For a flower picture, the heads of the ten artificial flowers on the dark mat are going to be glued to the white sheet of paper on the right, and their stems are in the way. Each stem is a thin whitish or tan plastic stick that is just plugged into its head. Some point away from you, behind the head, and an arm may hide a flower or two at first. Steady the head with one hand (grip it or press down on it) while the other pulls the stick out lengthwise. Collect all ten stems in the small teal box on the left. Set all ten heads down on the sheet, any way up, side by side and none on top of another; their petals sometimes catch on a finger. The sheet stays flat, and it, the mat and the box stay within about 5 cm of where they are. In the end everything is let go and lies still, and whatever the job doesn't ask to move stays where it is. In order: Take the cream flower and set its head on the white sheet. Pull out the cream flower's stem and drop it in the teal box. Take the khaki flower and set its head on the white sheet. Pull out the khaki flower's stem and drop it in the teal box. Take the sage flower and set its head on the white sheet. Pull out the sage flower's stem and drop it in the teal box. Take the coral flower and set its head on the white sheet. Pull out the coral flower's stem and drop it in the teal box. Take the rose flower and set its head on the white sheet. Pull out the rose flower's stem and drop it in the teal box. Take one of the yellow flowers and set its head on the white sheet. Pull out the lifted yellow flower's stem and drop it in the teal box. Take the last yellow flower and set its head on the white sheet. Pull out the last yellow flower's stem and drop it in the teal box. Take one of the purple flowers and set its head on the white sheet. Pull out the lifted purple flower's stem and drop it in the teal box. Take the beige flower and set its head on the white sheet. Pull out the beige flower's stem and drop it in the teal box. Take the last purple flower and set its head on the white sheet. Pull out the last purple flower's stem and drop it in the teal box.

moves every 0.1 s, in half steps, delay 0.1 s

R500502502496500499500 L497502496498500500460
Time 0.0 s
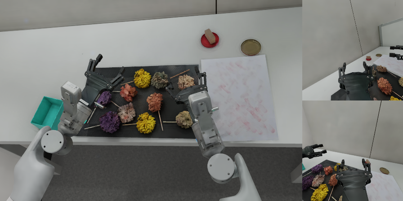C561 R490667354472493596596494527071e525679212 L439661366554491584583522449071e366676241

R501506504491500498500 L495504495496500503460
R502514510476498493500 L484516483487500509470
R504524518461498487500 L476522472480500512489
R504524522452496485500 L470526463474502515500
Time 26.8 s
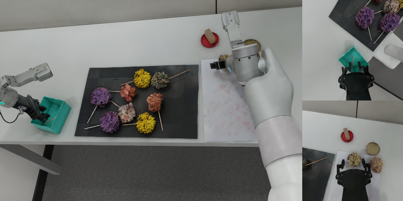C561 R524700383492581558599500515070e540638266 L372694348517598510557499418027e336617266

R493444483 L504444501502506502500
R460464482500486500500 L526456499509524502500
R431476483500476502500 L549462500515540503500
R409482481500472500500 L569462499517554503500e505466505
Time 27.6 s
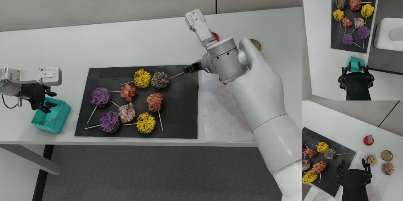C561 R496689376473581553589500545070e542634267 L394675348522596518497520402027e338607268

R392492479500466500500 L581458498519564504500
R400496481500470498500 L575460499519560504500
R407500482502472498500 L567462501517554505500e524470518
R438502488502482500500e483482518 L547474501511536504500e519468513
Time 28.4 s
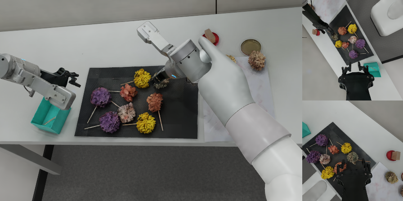C561 R472689371461581544574500567070e536630272 L413665348529594520448533421027e343601273

hold
hold
R496506501
R494514501
R491538506
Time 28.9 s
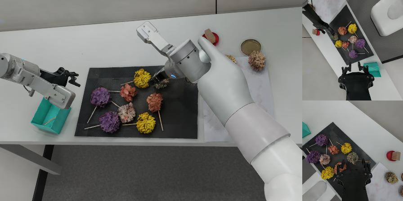C561 R471689371461581544574499567070e535630272 L413665348529594520448533421027e343601273

R487562509
R487570507
R487566507
R493546504
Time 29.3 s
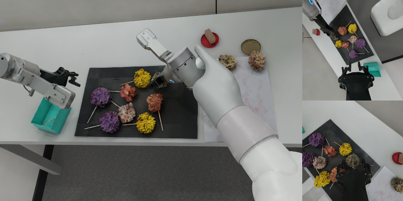C561 R469700374461580544574499567070e531633274 L413665348529594520448533421027e343601273

R496528499
R500512500
R500506498
R500504498
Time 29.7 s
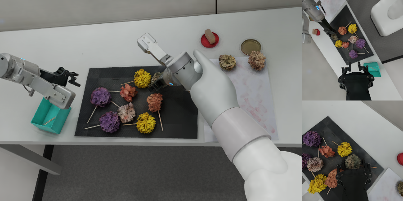C561 R468704374461581544574499567070e528635274 L413665348529594520448533421027e343601273

R500504498
R500504498
R500504498
R500504498
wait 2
R500500500500500500460
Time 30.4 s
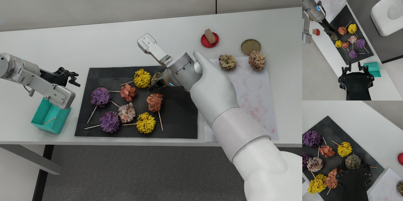C561 R468704374461581544574499567070e528635274 L413665348529594520448533421027e343601273

R500500500500500500460
R500500500500500500460 L502496500502502502500
R500500500500500500460 L506494499502506502500
R500492500500500500460 L520476498505518503500e513470504
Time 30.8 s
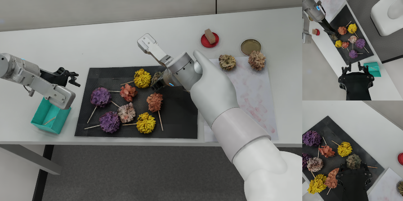C561 R468704374461581544574499567046e528635274 L413665348529594520446533422027e344599273

R500486500500500500460 L529460500509528504500e520460506
R500458502 L533448504511534506500
R503434504 L537448501511536506500
R501428504506498499490 L539444502513538506500
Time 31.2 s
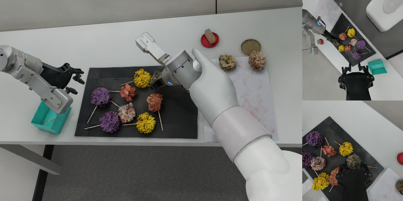C561 R467699373461581543574500568046e530633274 L420657347530594518428535440027e348594275

R502438500509494494490 L539444502513538506500
R497460484523482483490 L539444502511538506500e536452507
R493474473536470475490 L541444500511538506500e540446506
R488488458541462469490 L535444503513538506500
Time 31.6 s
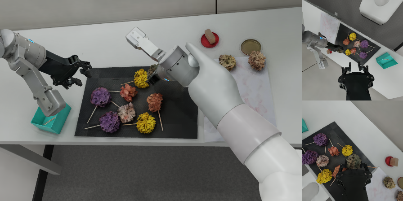C561 R466690371464578551563481575046e536630272 L429646346532593516413536466027e355588277

R487490456544460465490 L539446500511538506500
R484488452546460464490 L539446500511538506500
R484486452546460464490 L543444502511538504500e549454500
R486488452544460465490 L537462503509530504500e547454499
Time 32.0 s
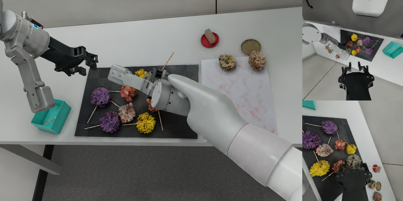C561 R463688363466569564535446577046e544627268 L436637345533593514406534492027e361583279

R487486454546460464490 L530478506511524506500
R487488454546460464490 L526516507507514503500
R484490452544460465490e523486483 L526542509
R485488454544460465490e521486484 L524566507e519512515
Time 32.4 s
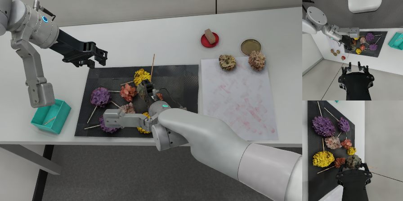C561 R459685353461552575490416553046e550623264 L443638347533593514406532508027e369579281

R487490454544460465490 L526572507e519516515
R489490457542462467490 L518564507
R490490461537466470490 L517552505
R495492474525480481490 L509530504
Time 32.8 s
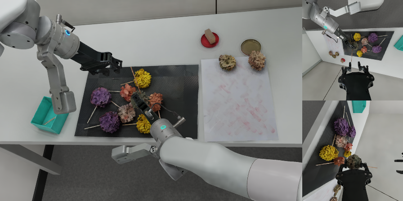C561 R456683343450539577458411518046e552620262 L448650348533593514406532508027e371582283

R498494488513490491490 L502516502
R502494498505496497490 L501506504
R502496502 L500504502
R502496502
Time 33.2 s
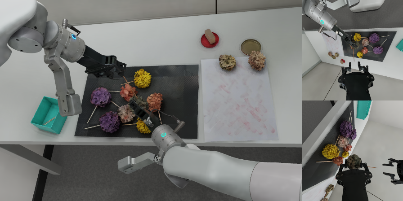C561 R455683341448538577454412512046e553618262 L448651348533593514406532508027e372584284

R502496502
R502496502
R500494502
R500496502
hold
